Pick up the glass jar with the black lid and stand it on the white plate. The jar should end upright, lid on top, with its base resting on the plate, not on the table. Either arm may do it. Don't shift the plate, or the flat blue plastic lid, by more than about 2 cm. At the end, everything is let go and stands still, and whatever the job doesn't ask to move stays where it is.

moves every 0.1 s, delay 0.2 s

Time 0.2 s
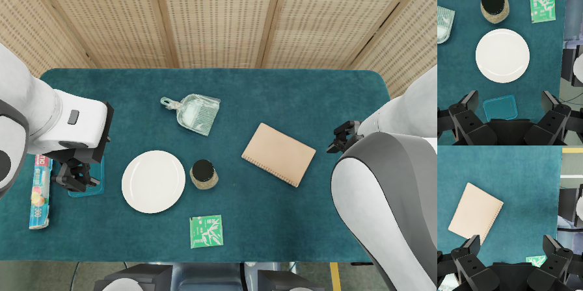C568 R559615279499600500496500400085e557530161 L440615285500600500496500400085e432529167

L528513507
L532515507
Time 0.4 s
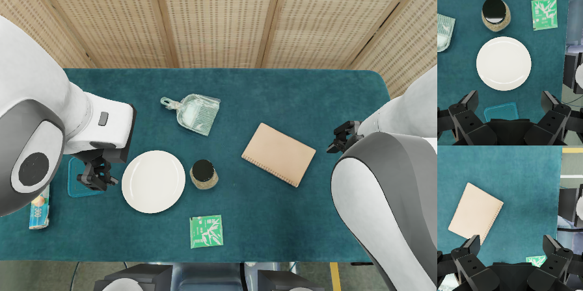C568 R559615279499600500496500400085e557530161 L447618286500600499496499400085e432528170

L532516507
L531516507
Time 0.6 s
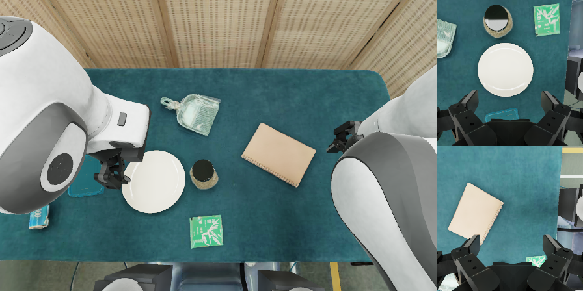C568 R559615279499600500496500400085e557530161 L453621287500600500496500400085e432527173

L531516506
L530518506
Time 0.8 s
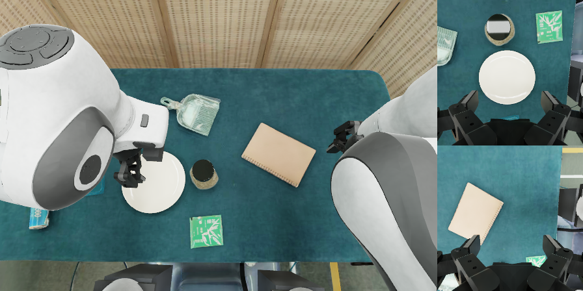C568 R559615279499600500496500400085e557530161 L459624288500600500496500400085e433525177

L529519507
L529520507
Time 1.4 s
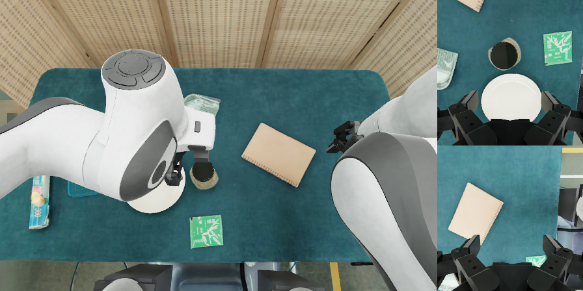C568 R559615279499600500496500400085e557530161 L477636292500600499496499400085e437522192

L518525504
L514523503
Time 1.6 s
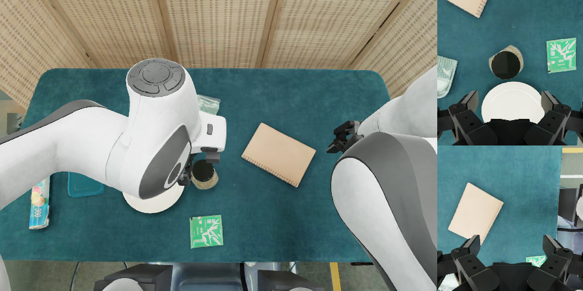C568 R559615279499600500496500400085e557530161 L482641293500600499496499400085e439522198

L511518503
L507509503
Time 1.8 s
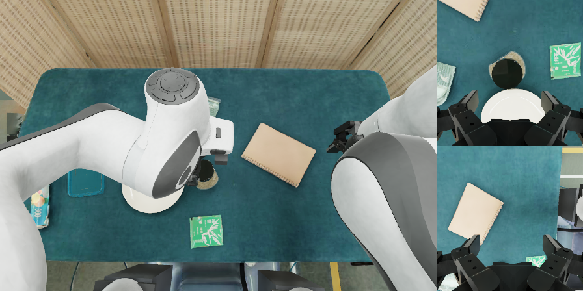C568 R559615279499600500496500400085e557530161 L485646293500600499496499400085e440522203

L504508502
L503509501
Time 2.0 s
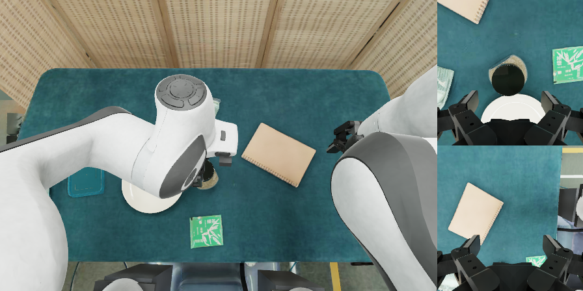C568 R559615279499600500496500400085e557530161 L487650294500600499496499400085e441522207

L503512501
L502511501
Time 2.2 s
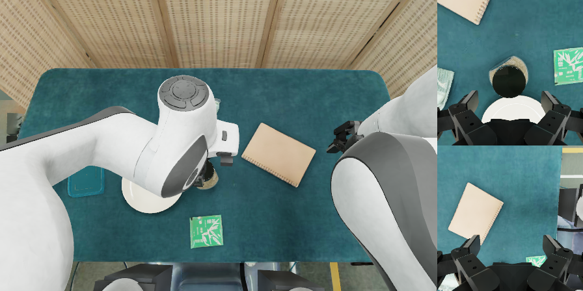C568 R559615279499600500496500400085e557530161 L488650294500600499496499400085e441522208

L501508501
L502507500
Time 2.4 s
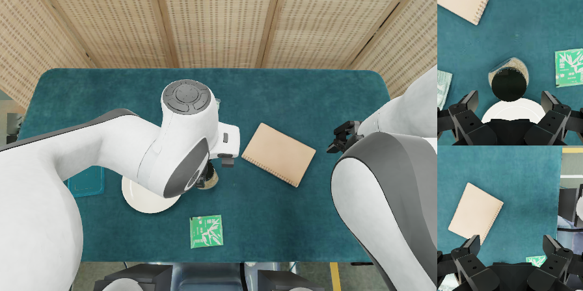C568 R559615279499600500496500400085e557530161 L488653294500600499496499400085e442523210

L502508500
L502508501
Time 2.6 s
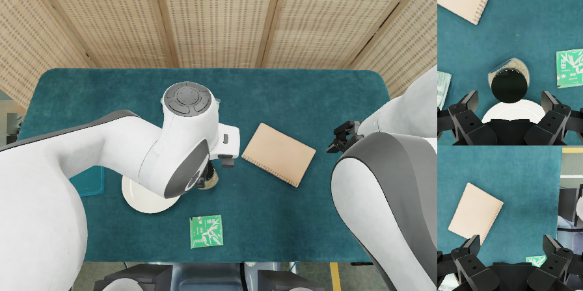C568 R559615279499600500496500400085e557530161 L489655294500600499496499400085e442523212

L501505501
hold
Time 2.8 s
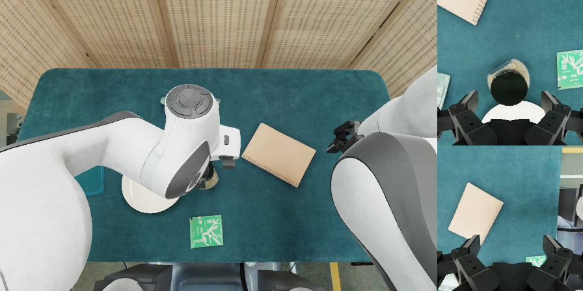C568 R559615279499600500496500400085e557530161 L489656294500600499496499400085e442523213

hold
hold
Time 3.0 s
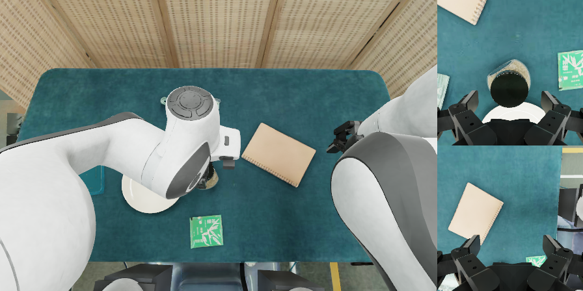C568 R559615279499600500496500400085e557530161 L489657294500600499496499400085e443523214

hold
hold
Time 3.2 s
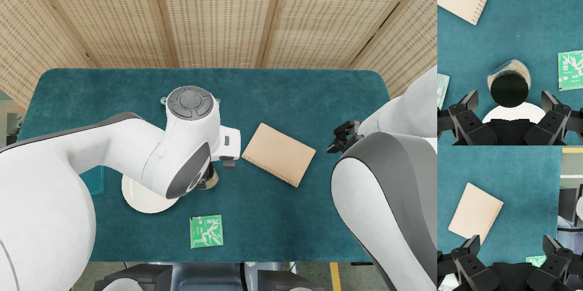C568 R559615279499600500496500400085e557530161 L489657294500600499496499400085e443523214

L498510501
L497521501
L498528501501500500500
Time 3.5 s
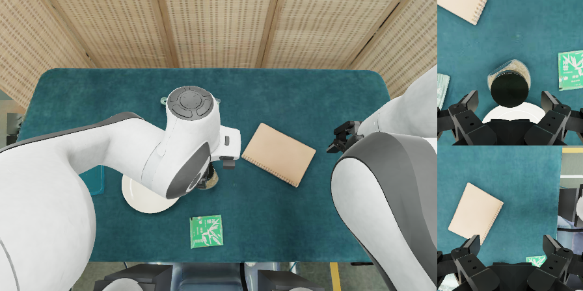C568 R559615279499600500496500400085e557530161 L489657294500600499496499400085e443523214

L499526500
L500516500
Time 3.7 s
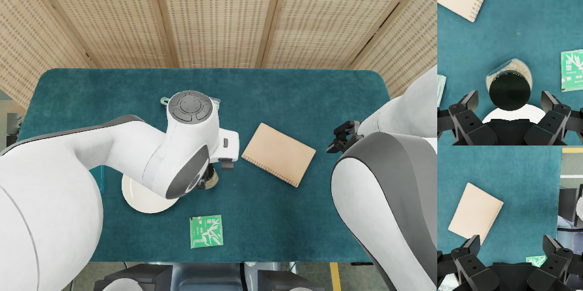C568 R559615279499600500496500400085e557530161 L488662294500600499496499400085e443524218

L499511501
L499506501
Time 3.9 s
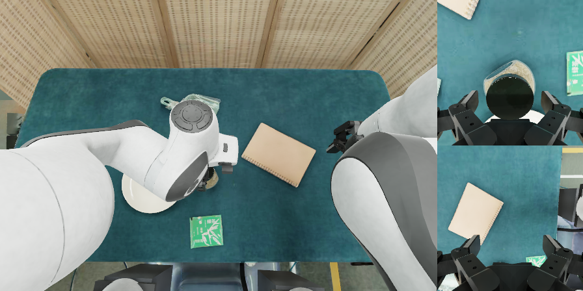C568 R559615279499600500496500400085e557530161 L488666294500600500496500400085e444525222

L500504501
L500502501500500501460
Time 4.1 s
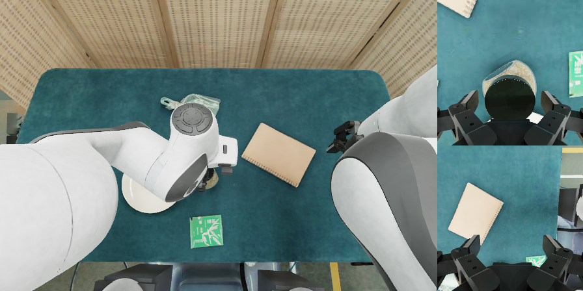C568 R559615279499600500496500400085e557530161 L488669294500600500496500400085e444525224

L500502501500500501460
L500502500500500500460
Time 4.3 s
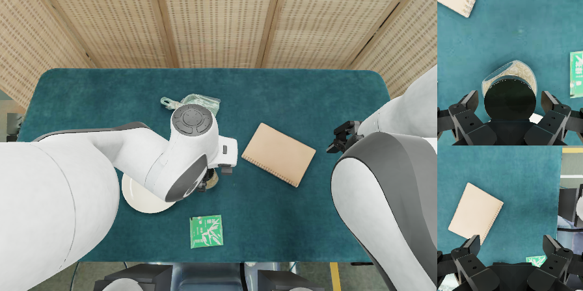C568 R559615279499600500496500400085e557530161 L488669294500600500496500400083e444526225

L500501500500500500460
L500496499500500500460
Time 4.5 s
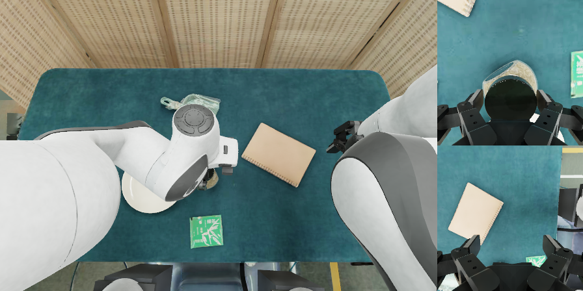C568 R559615279499600500496500400085e557530161 L488670295499600500496500400072e444526225

L500491499500500500460
L500482499500500500460
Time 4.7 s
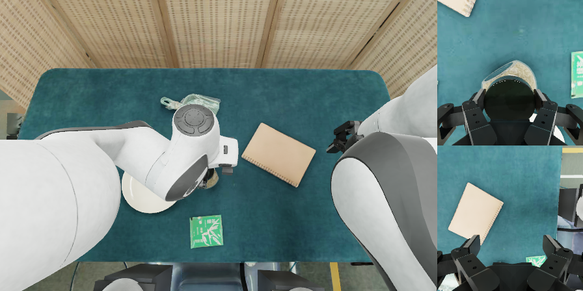C568 R559615279499600500496500400085e557530161 L488670295499600500496500400064e444526225

L500476499
L500477499
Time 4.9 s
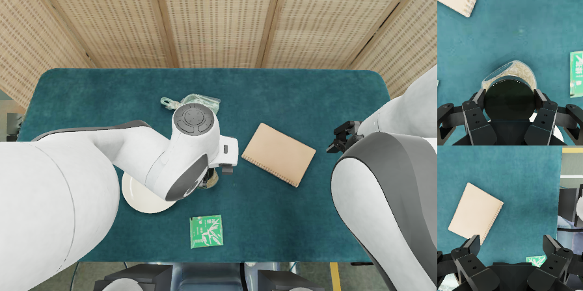C568 R559615279499600500496500400085e557530161 L488668295499600500496500400063e444525224

L500481499
L501490499
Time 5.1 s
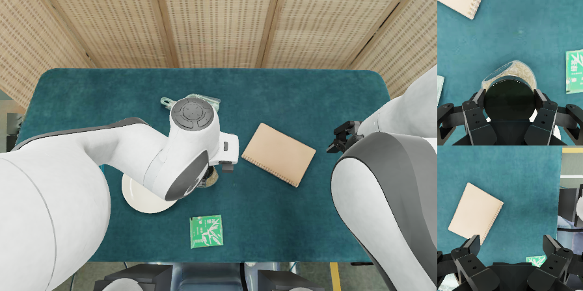C568 R559615279499600500496500400085e557530161 L488664295499600501496501400063e443524220

L501495499
hold
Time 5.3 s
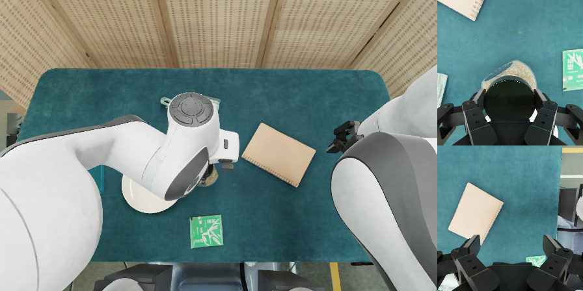C568 R559615279499600500496500400085e557530161 L488660295499600501496501400063e443524216

hold
hold
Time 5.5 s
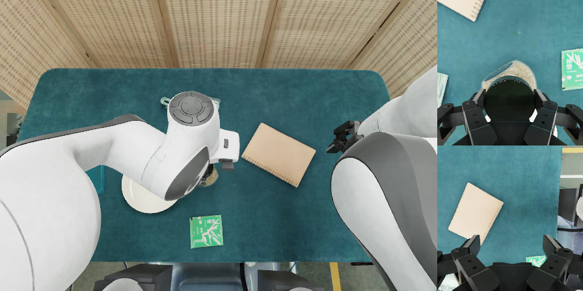C568 R559615279499600500496500400085e557530161 L488660294499600500496500400063e443523216

hold
hold
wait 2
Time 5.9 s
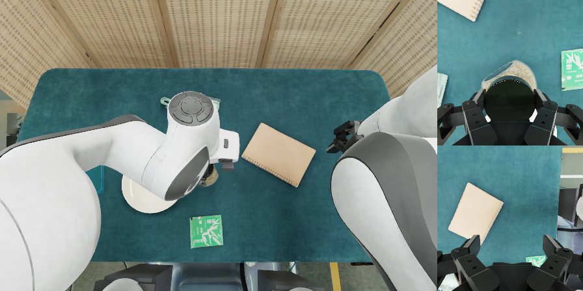C568 R559615279499600500496500400085e557530161 L488660294499600500496500400063e443523216

hold
hold
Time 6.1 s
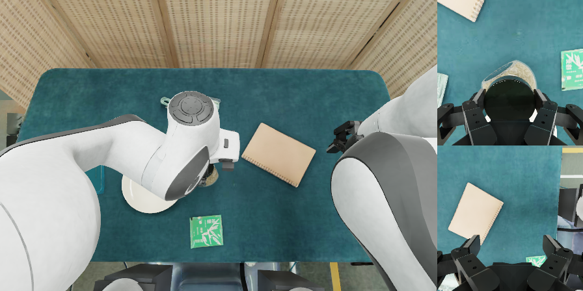C568 R559615279499600500496500400085e557530161 L488659294499600500496500400063e443523216

hold
L493499500
L486497499
L473497498
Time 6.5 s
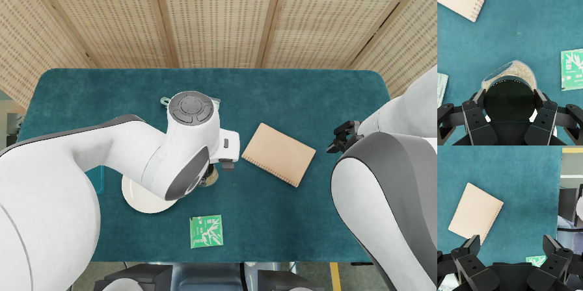C568 R559615279499600500496500400085e557530161 L488659294499600500496500400063e443523215

L466497497
L464497497
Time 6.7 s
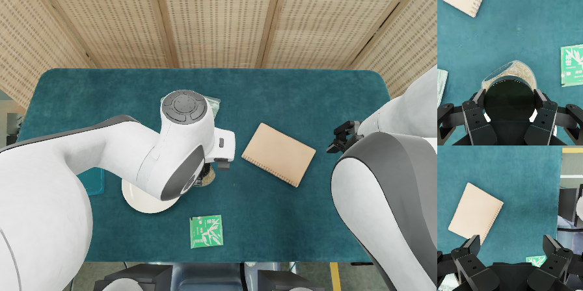C568 R559615279499600500496500400085e557530161 L484659294499600500496500400063e442523213

L466498497
L466500496
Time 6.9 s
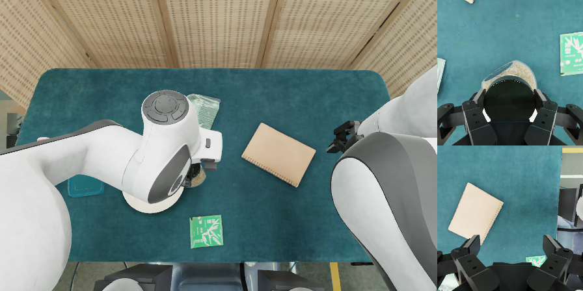C568 R559615279499600500496500400085e557530161 L477658294499600500496500400063e440522210

L465501497
L466503498500500499490
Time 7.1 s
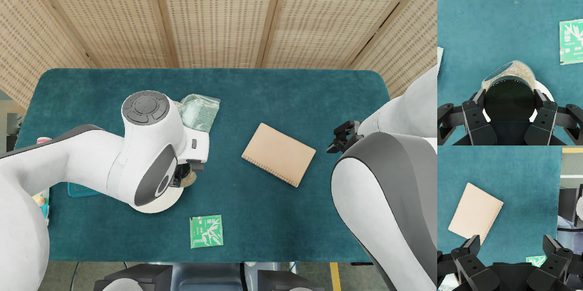C568 R559615279499600500496500400085e557530161 L472657293499600500496500400063e439522207

L471505498
L475506498
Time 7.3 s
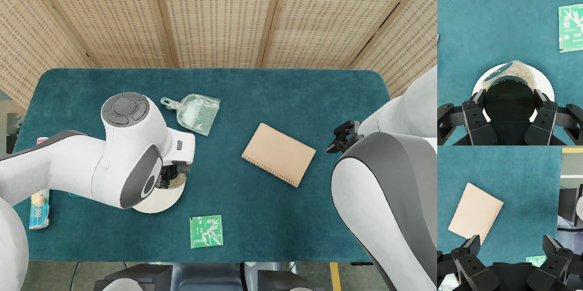C568 R559615279499600500496500400085e557530161 L463658292499600500496500400063e438522205

L480504499
L487502500
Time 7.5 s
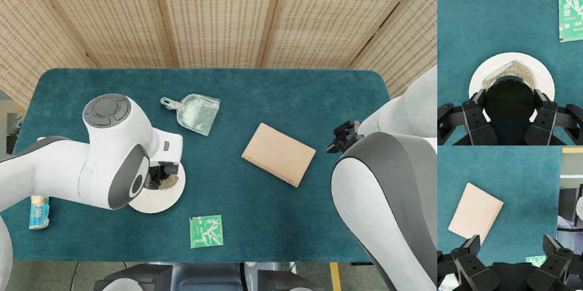C568 R559615279499600500496500400085e557530161 L457659291500600499496499400063e437522204

L490505499
L492508499
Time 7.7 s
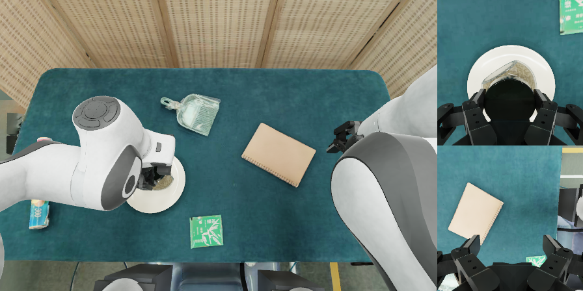C568 R559615279499600500496500400085e557530161 L453659291501600500496500400063e436522204

L492509500
L493507502
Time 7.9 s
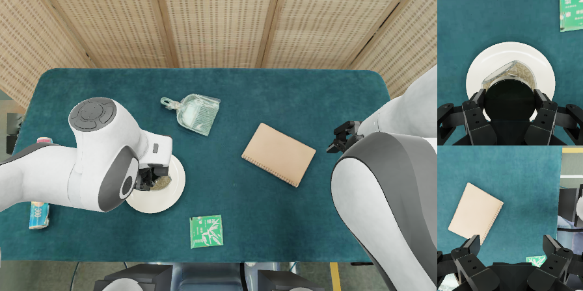C568 R559615279499600500496500400085e557530161 L452660291500600500496500400063e436522204

L494506501
L493506501
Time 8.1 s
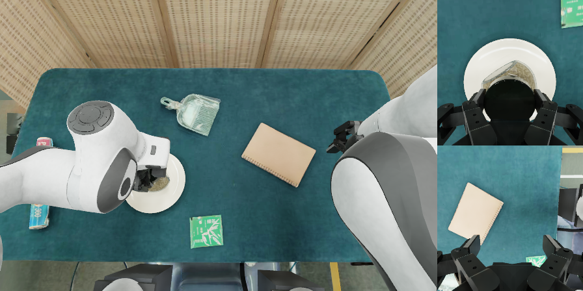C568 R559615279499600500496500400085e557530161 L450662291500600500496500400063e436522205

L493507500
L495506501
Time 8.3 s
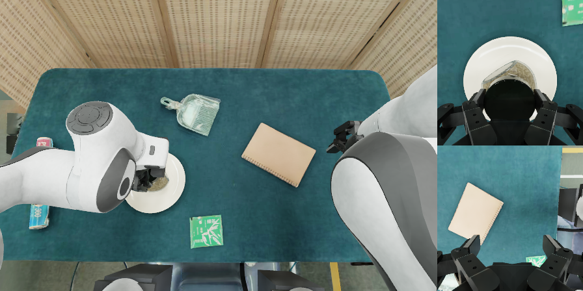C568 R559615279499600500496500400085e557530161 L450662291500600500496500400063e436522206

L497503501
L498502501
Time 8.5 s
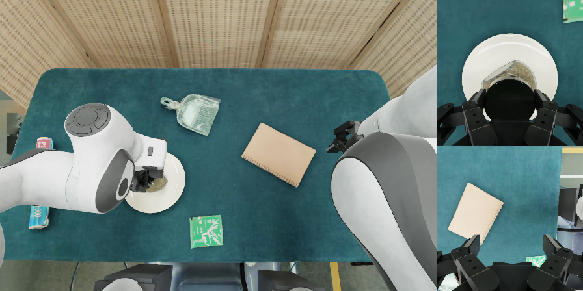C568 R559615279499600500496500400085e557530161 L448664291500600500496500400063e436522207

L498501501
L498501501
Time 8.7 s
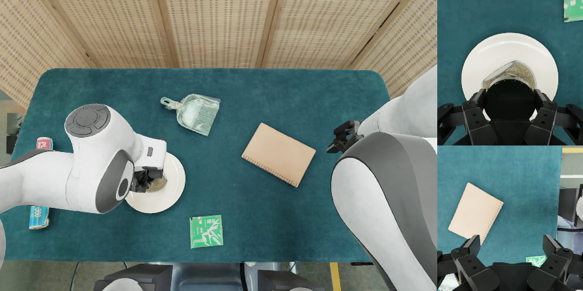C568 R559615279499600500496500400085e557530161 L448664291500600500496500400063e436522207

hold
hold
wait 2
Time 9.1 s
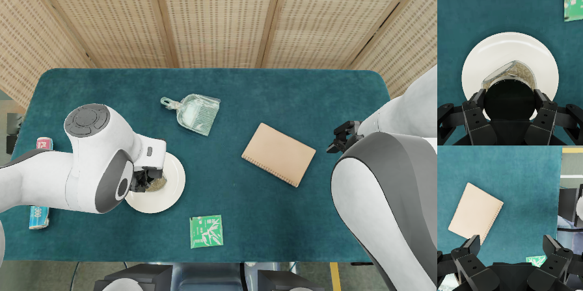C568 R559615279499600500496500400085e557530161 L448664291500600500496500400063e436522207

hold
hold
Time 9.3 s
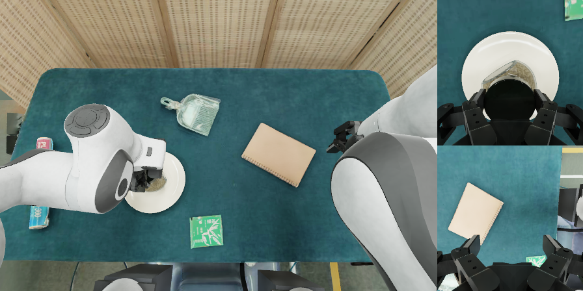C568 R559615279499600500496500400085e557530161 L448664291500600500496500400063e436522208

L500503499
L499506499
L498507499
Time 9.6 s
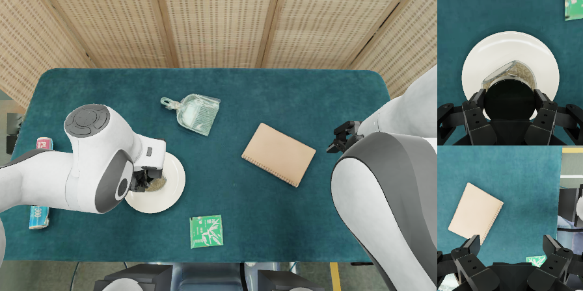C568 R559615279499600500496500400085e557530161 L447664291500600500496500400063e436522208

L498506500
L499505500
